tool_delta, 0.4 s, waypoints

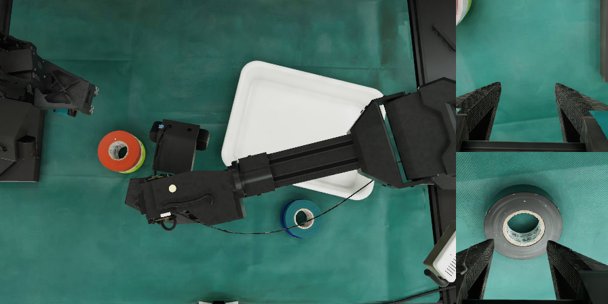R -63 629 11, 3 100 1, 98 -3 -18, 41. L -266 579 179, 0 100 0, -98 0 20, 42. Camera 676, 3 99 16, 100 -3 0

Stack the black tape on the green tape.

R503481496503499501501 L500500500500500500501
